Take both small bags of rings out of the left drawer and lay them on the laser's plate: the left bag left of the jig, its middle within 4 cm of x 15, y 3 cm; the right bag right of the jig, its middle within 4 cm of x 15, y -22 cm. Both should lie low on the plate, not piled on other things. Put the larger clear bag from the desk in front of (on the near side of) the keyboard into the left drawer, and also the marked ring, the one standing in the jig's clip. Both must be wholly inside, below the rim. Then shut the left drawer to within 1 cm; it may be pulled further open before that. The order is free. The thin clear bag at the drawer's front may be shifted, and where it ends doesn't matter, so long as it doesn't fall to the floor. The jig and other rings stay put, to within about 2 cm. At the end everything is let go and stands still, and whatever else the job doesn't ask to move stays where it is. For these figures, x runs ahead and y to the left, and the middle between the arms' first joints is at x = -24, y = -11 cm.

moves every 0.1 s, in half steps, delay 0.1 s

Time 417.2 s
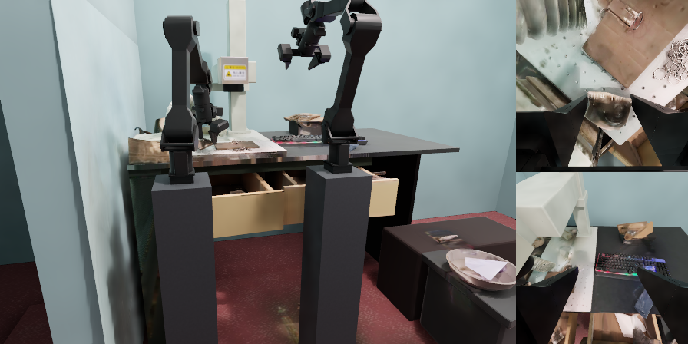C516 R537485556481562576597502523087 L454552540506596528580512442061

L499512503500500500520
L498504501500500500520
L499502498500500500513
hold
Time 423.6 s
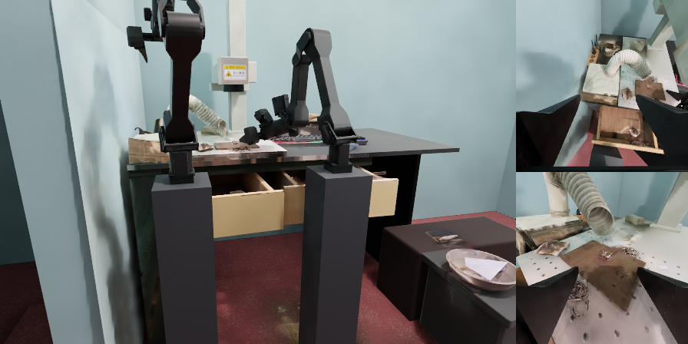C516 R489551548425536556560502580087 L428482500475573564593499537085

hold
hold
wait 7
R489500505499510498495
R479498511499520498495
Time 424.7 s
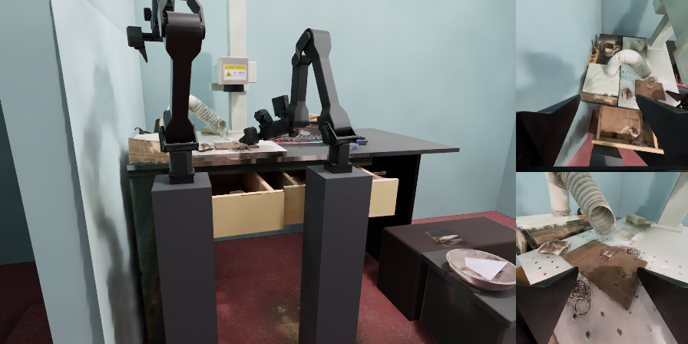C516 R488551549427537558563502578081 L427482500475573564593499538085

R479498511499522498492
R479498513497522499492
R477498512497524499495
R479498513499522498492
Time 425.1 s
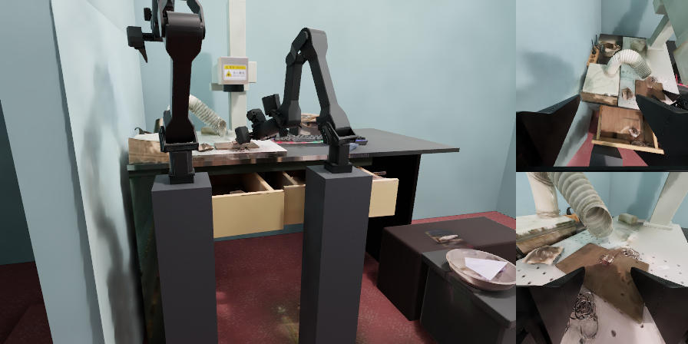C516 R484550551436538567573502568072 L427482500475573564593499538085

R483500511499522498492
R483500511497520499492
R480498510499520498492
R488498508500514500492
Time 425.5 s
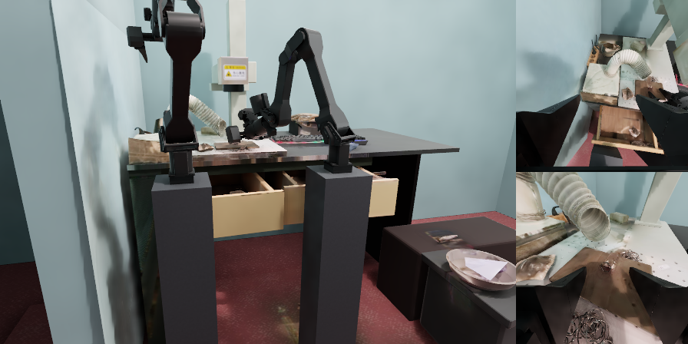C516 R480550553447540575582501557045 L427482500475573564593499538085

R494504510500510500500
R496508513500510500493
R491506513501510502492
R495506512501508502500
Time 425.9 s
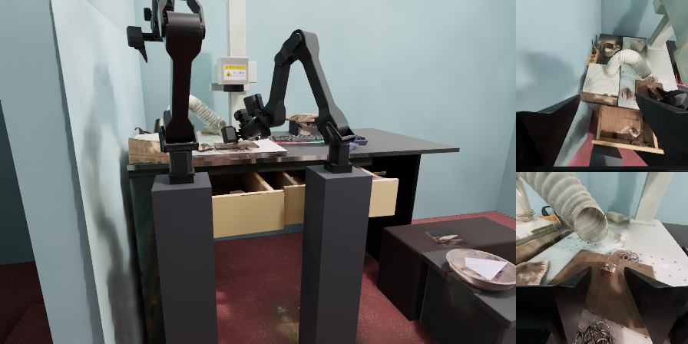C516 R478551555452539579586501552043 L427482500475573564593499538085

R495506512500506500500
R496504509500506500500
R496504509501508502500
R497506508500506500500
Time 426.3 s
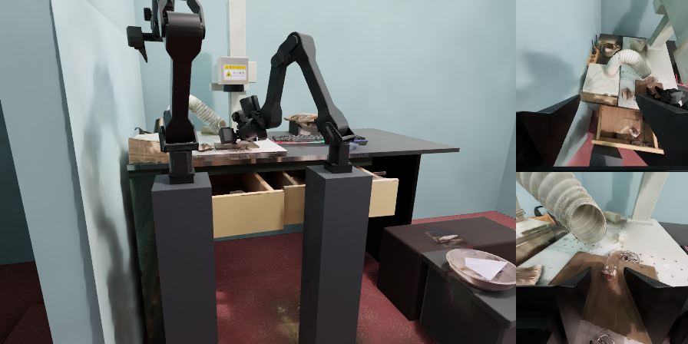C516 R477553557456539581588501547047 L427482500475573564593499538085

R496502509502506499500
R495504507500506500500
R498504505
R502500504501502502495
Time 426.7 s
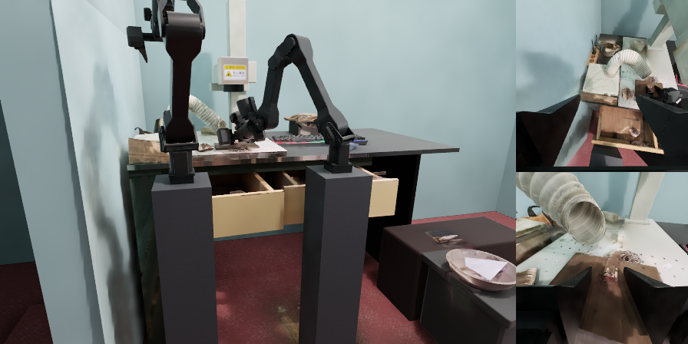C516 R476553558458538582589501545047 L427482500475573564593499538085

R500498500501500502495
R499500498500500500492
R502502499500500500492
R501502502500500500492
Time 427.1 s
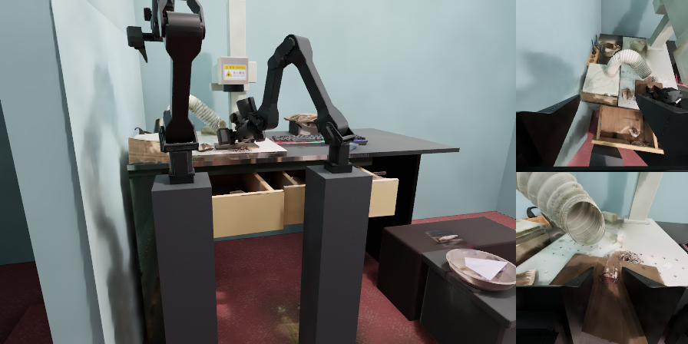C516 R476553558458538583590501545027 L427482500475573564593499538085

R500500500500500500492
R500500500500500500492
R500498500500500500492
R500498500500500500492
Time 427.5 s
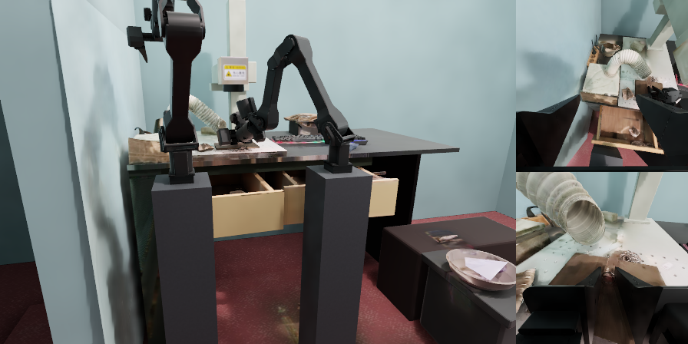C516 R476553558458538583590501544019 L427482500475573564593499538085

R500500500500500500492
R499502498500500500493
R501500502500500500495
R500500500500500500495
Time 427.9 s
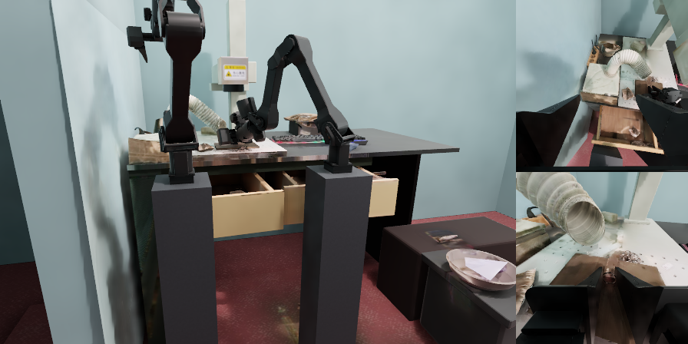C516 R476553558458538583590501544016 L427482500475573564593499538085

R501488497500500500506
R503474496
R501480497
R500490500
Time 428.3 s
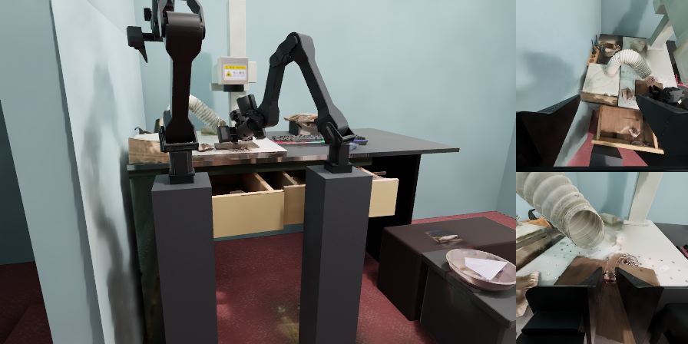C516 R477550558458538583590501544016 L427482500475573564593499538085

hold
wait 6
R507488483
R513474469
R529456443494492496500
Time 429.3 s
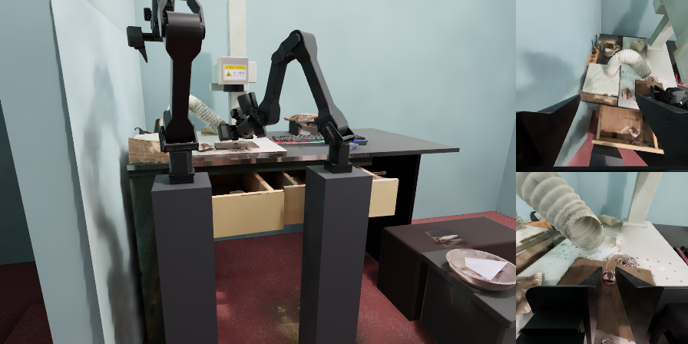C516 R478547555458538583589501545016 L427482500475573564593499538085

R541442426489484492500
R547438416486480489500
R544436415487480491500
R544434415487480491500
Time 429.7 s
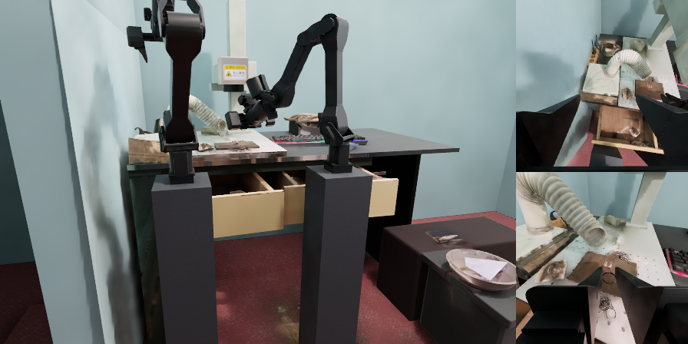C516 R486535540451547574584501555016 L427482500475573564593499538085

R544436415487480491500
R546436414487480491500
R546436414487480491500
R526460449493488495500
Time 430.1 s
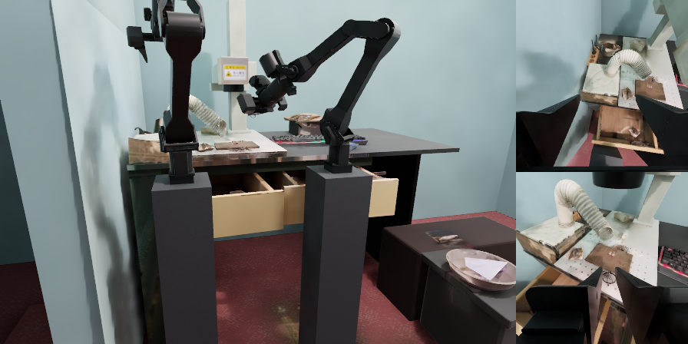C516 R496521521445557561575501567016 L427482500475573564593499538085

R508486485
hold
hold
hold
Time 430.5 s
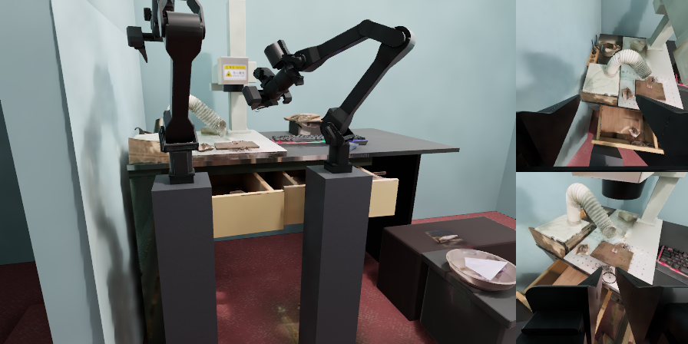C516 R496520520444557560574501567016 L427482500475573564593499538085

hold
R497502499497500499500
R489508496493500499500
R474512497488500499500
R461522493480500501500
R450534490475500499500
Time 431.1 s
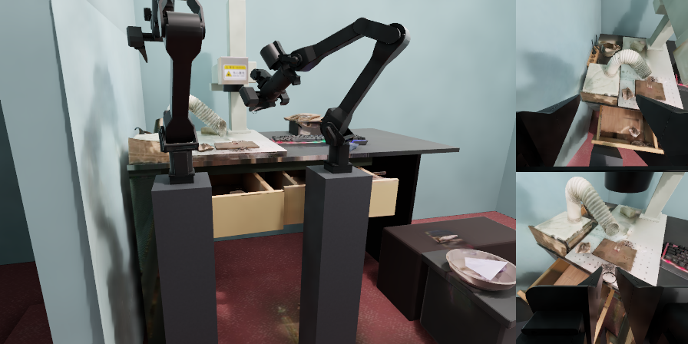C516 R492522520445562556574505567016 L427482500475573564593499538085

R441542485471502497500
R434552480469504496500
R429564475465506493500
R426574468464508491500
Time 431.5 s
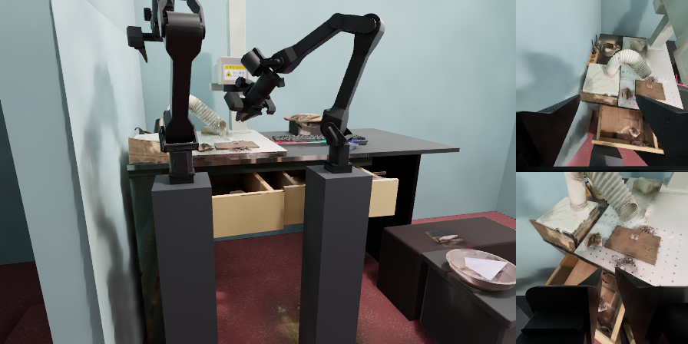C516 R480533516449574543576517562016 L427482500475573564593499538085

R425584462463510489500
R430596455464510487500
R434604448465512484500
R445610445469514482500
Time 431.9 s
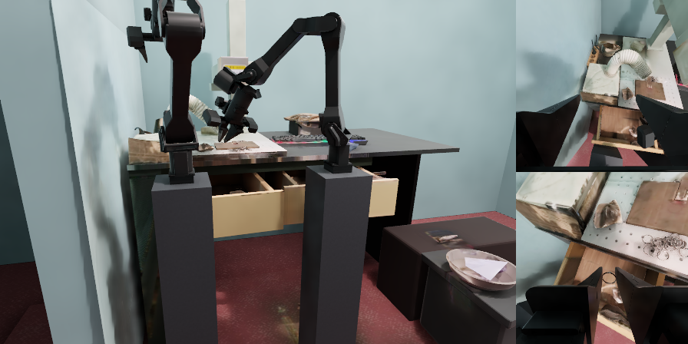C516 R466552507459587526582524552016 L427482500475573564593499538085

R452610441473514482500
R463612440477514480500
R471604443479514481500
R484598446482512482500
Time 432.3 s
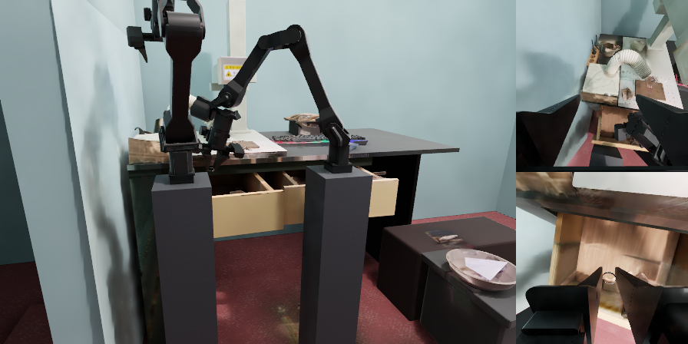C516 R458574495473595514590519539016 L427482500475573564593499538085

R492588453485512483500
R496572462488510486500
R498552470493508490500
R502532481496504493500
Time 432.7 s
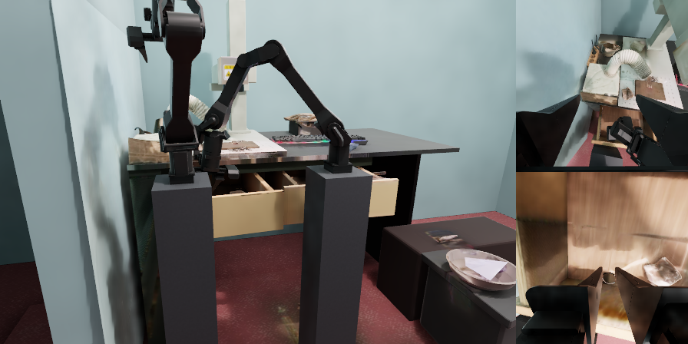C516 R458589487484598508594513532016 L427482500475573564593499538085

R501512493
R497500499
R501502502
hold
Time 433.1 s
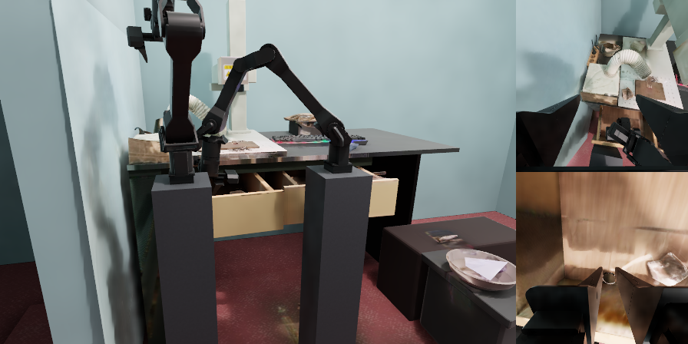C516 R458591486485599507594512531016 L427482500475573564593499538085

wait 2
R499506512506502504490
R500512522513504507490
R497512529515504508485
R497510529515504508486
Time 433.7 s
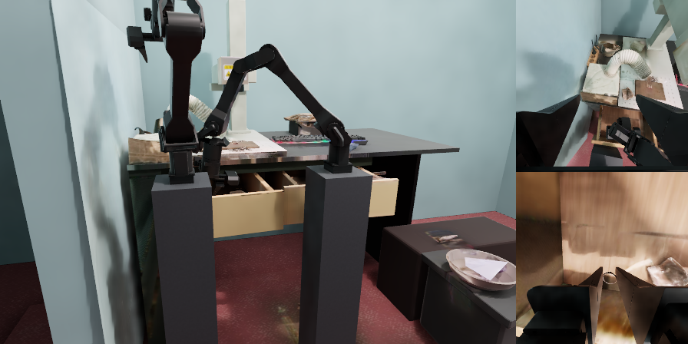C516 R457592490482597514594514530015 L427482500475573564593499538085

R497508521512502505486
R497510521512502505490
R495510525513502507490
R497512529515502508490
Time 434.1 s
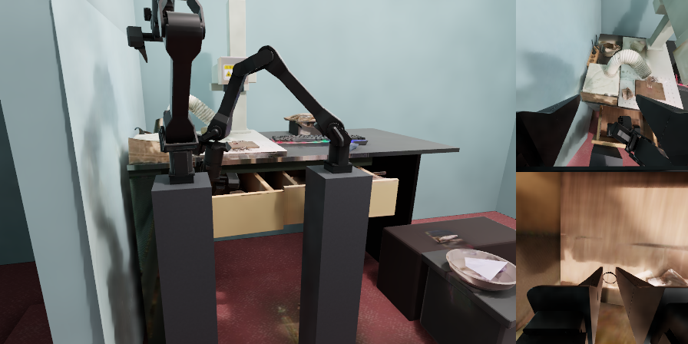C516 R457595494478595523594515530015 L427482500475573564593499538085

R499512530515504508490
R499510521512502505490
R497516513506502504490
R496524506
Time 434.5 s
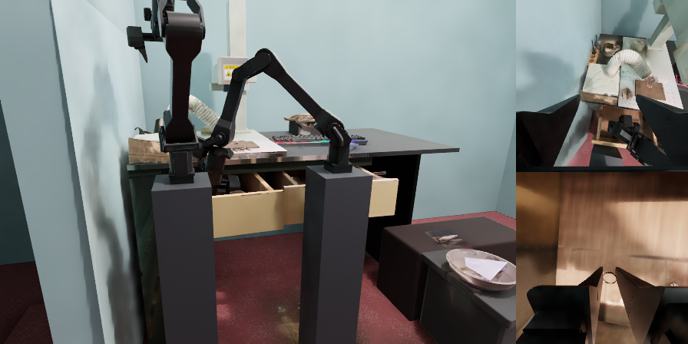C516 R457598499474592531594516530015 L427482500475573564593499538085

R496528504
R495530503
R494528505
R496530504
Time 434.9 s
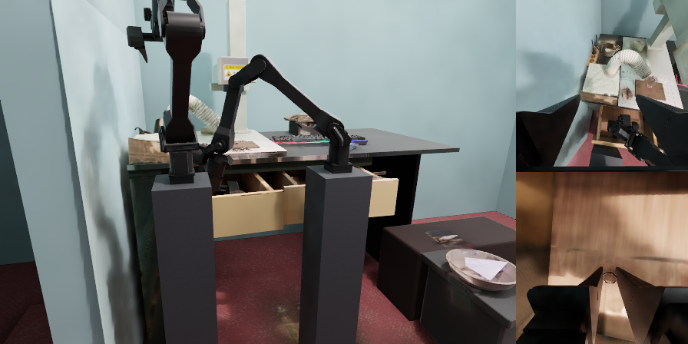C516 R456603500474592531594516529015 L427482500475573564593499538085

R496516504500500500522
R498506501500500500522
R496498500498500501520
hold
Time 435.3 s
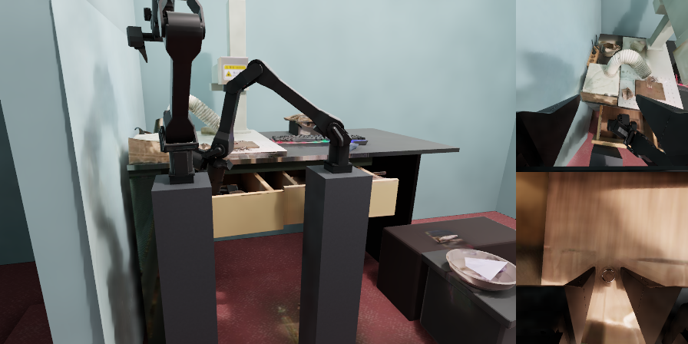C516 R456605500475592531594516529037 L427482500475573564593499538085

hold
hold
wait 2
R504468496
R511440490
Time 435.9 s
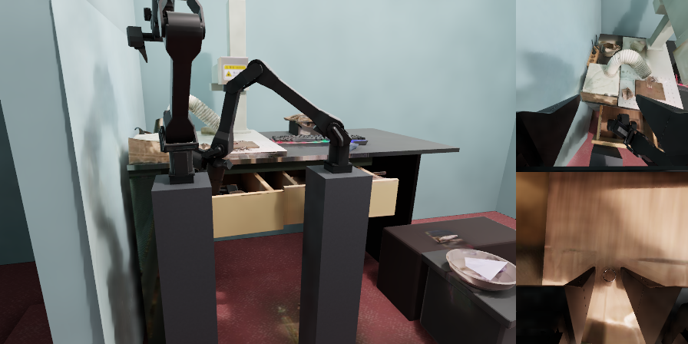C516 R456601500474592530594517529037 L427482500475573564593499538085

R536434469495502487464
R560438450488504472464
R573442441485506465479
R575442440485506465500
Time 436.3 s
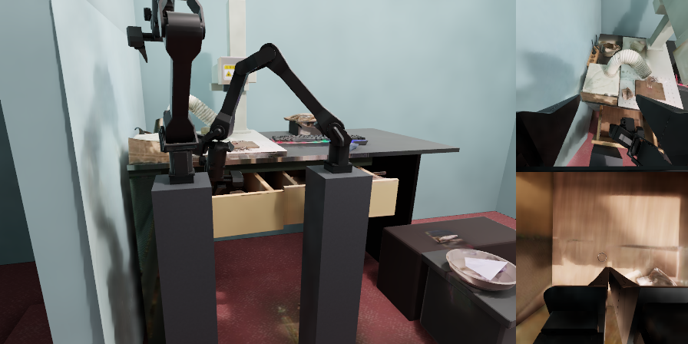C516 R465590492489596525596504527000 L427482500475573564593499538085

R542466463490504480500
R512488489496500493500
hold
hold
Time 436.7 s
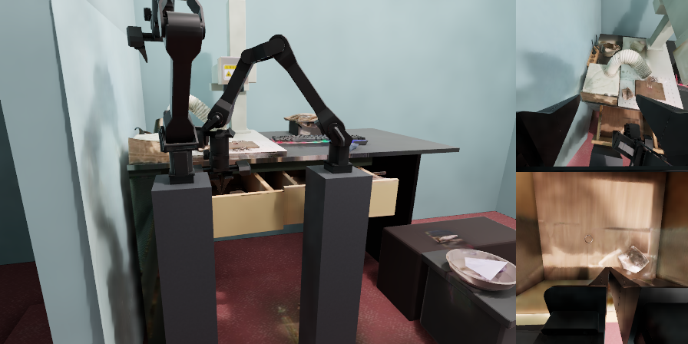C516 R470585487497598521597497525000 L427482500475573564593499538085

hold
hold
R508504503500502496500
R528514511496504484500
R557526520491504469500
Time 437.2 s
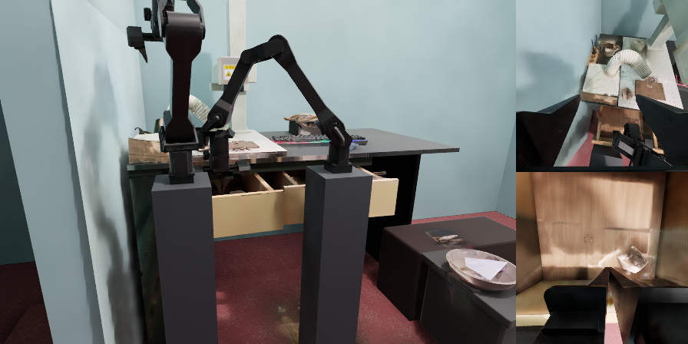C516 R472586488501598521597494524000 L427482500475573564593499538085

R576532526485506456500
R589528525479508450500
R590520519476510452500
R584512516476510456500
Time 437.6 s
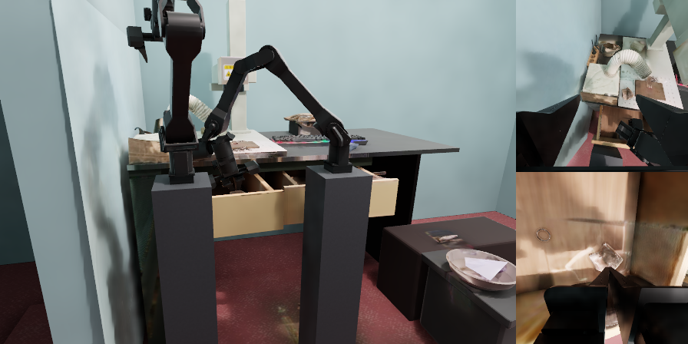C516 R489592493533594508592467522000 L427482500475573564593499538085

R568506510479508463500
R540502504486506478500
R516500501494502492500
R505498497
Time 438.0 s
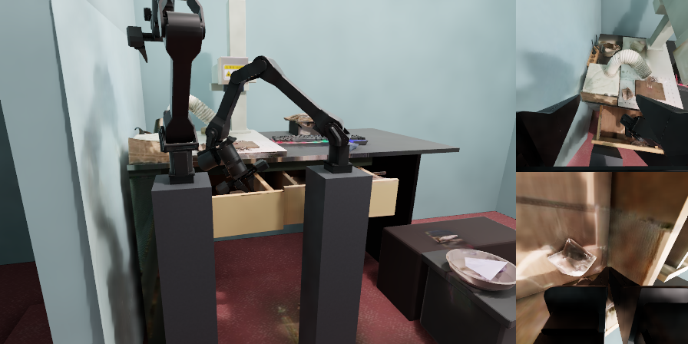C516 R498593494548588497586454522000 L427482500475573564593499538085

hold
hold
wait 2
R504508498
R504514500
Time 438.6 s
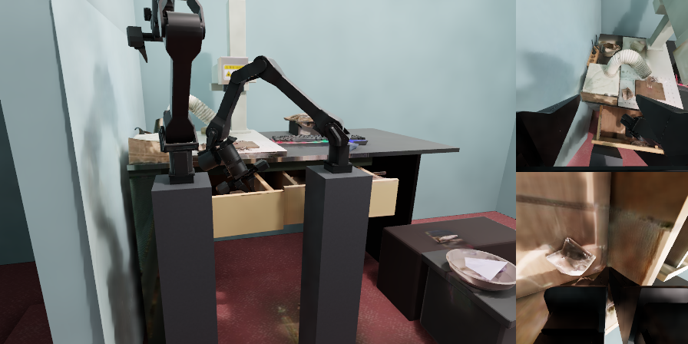C516 R498594494548588496586454522000 L427482500475573564593499538085

R506516499
R506514499
R507514501
R504512500
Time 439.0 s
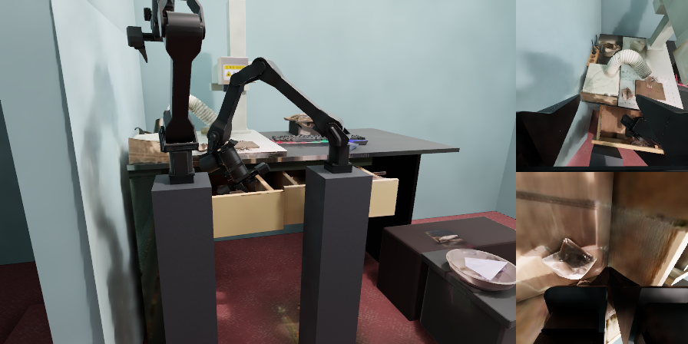C516 R499596494548588496586454522000 L427482500475573564593499538085

R504510500
R504510500
R504510500
R503510501
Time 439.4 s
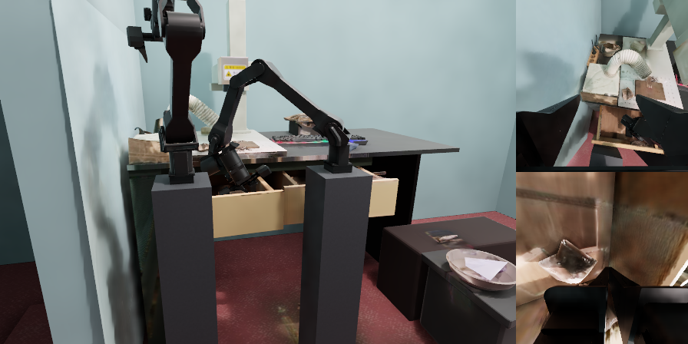C516 R500598494548588496586454522000 L427482500475573564593499538085

R503510501
R504508500
R504508498
R503510501
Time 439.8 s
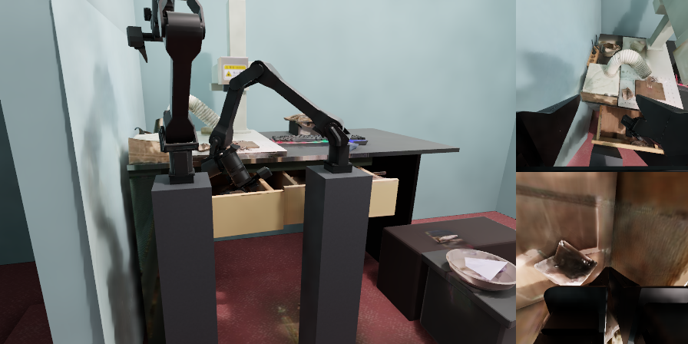C516 R501600494548588496586454522000 L427482500475573564593499538085

R503512501
R501510502
R501508502
R500506500
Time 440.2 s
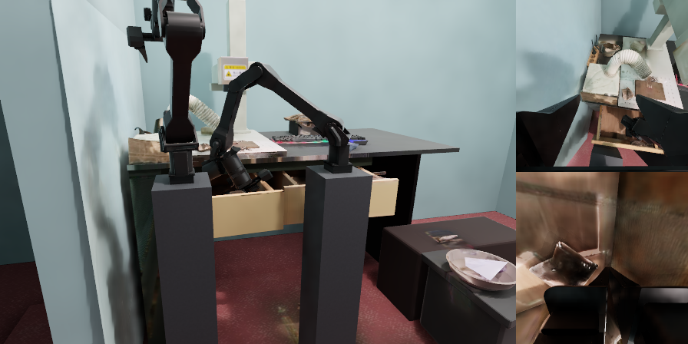C516 R501601494548588496586454522000 L427482500475573564593499538085

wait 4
R500500500
R498500501
R496500502
hold
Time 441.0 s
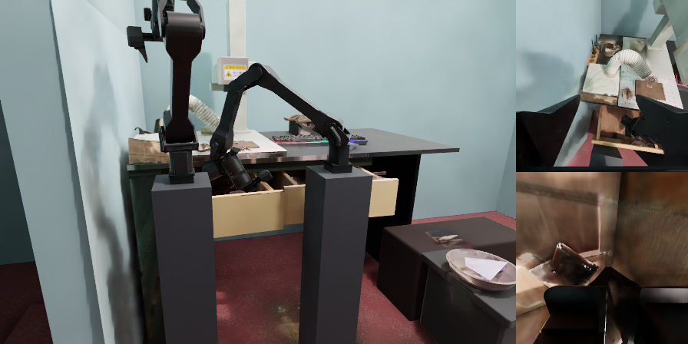C516 R501602494548588496586454522000 L427482500475573564593499538085

R498502501
R496502500
hold
R487500500502500504500
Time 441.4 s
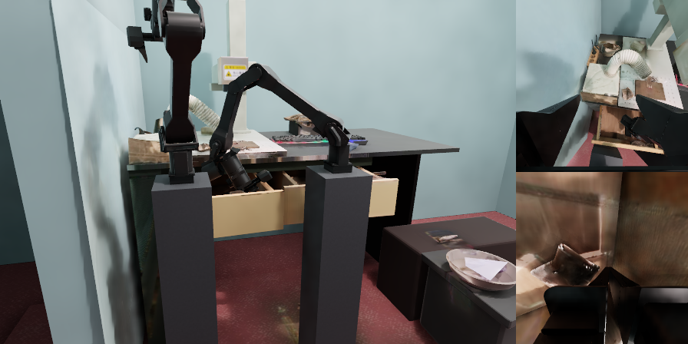C516 R500602494548588496586454522000 L427482500475573564593499538085

R475500504505500509500
R479500504504500507500
R477502503504498507500
R472502503505498509500
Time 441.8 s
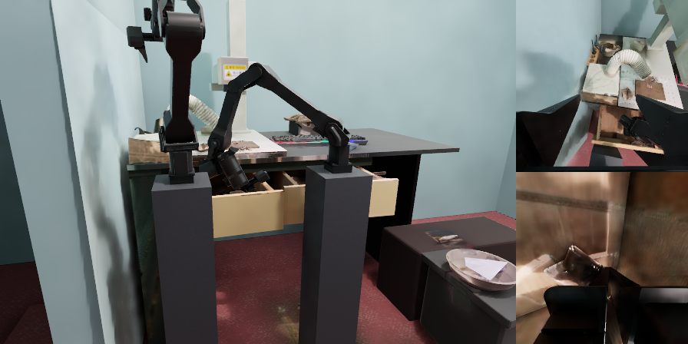C516 R496602495544590499588458522000 L427482500475573564593499538085

R479502502504500507500
R479500504504500507500
R473500505505500511500
R479502502505498509500
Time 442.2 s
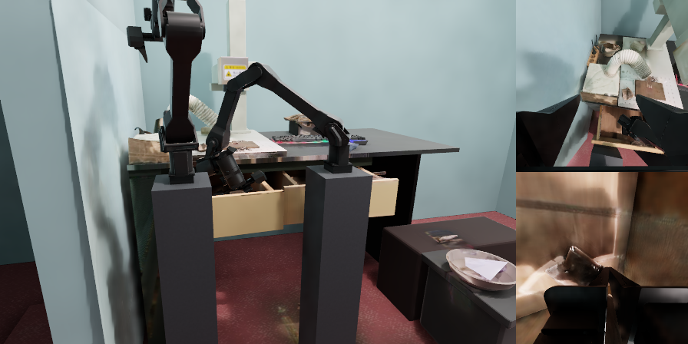C516 R493602495540592501590461521000 L427482500475573564593499538085

R479502502504498507500
R473500505505500509500
R479500504504500507500
R477500503505498509500
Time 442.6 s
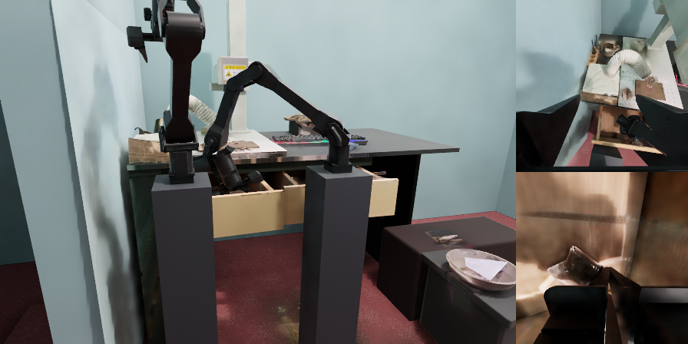C516 R488602496535594504591465521000 L427482500475573564593499538085

R472500503505498511500
R480500501504500507500
R493472499
R503444496
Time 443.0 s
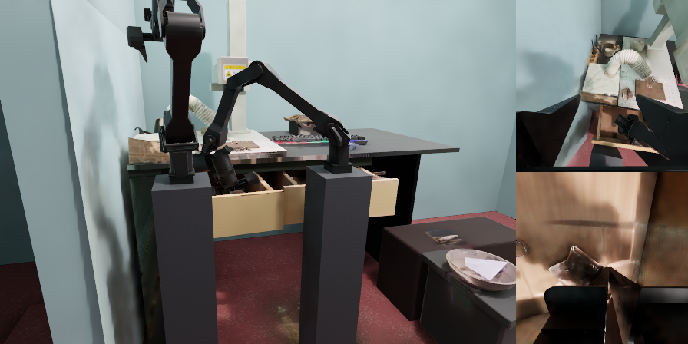C516 R485601496530595506593469520000 L428482500475573564593499538085

R495452491496490509540
R482474487493480517540
R475484486490474521540
R474484484490474521540
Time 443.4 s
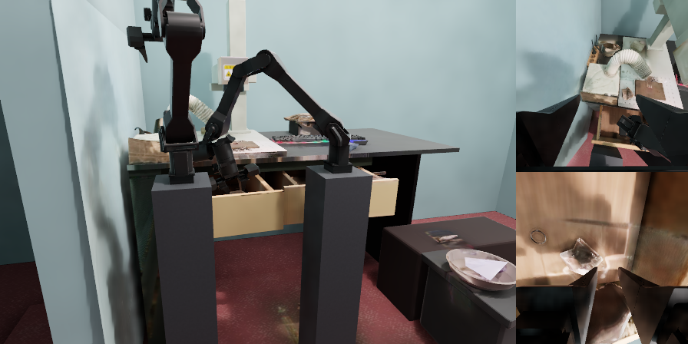C516 R482593494521598505593479531048 L428482500475573564593499538085

R476482483490474521539
R474484484491476522527
R472482485493476522505
R474482484493474522500
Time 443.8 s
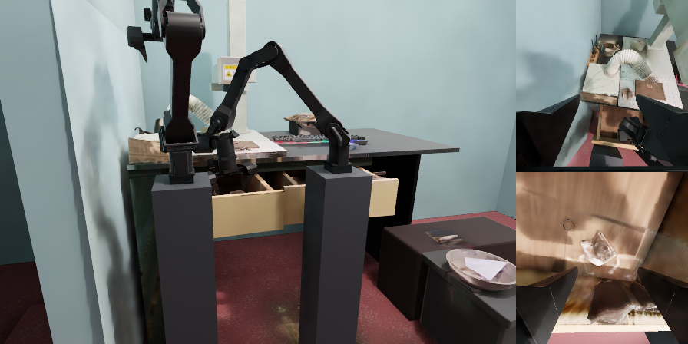C516 R478590491507600501588494547087 L428482500475573564593499538085

R484490490495484512500
R494498496497494504500
hold
hold
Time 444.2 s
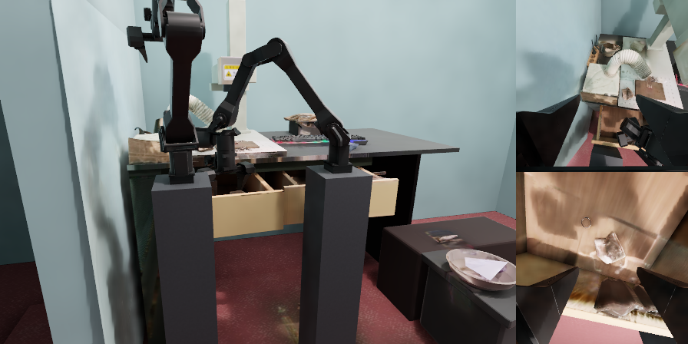C516 R476588489501600498584500554085 L427482500475573564593499538085

R500500500
R500500500
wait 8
R498510505500496500500
R498522510500492500500
R498528510501488502500
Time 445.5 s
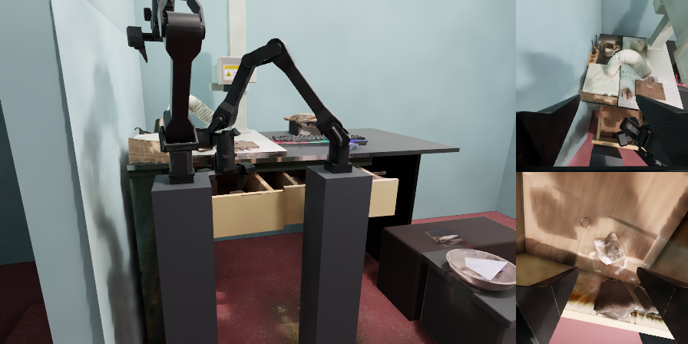C516 R475591490501600499582500557085 L427482500475573564593499538085

R498528510501488502500
R501522506500492500500
R501522506499492498500
R498524510500490500500
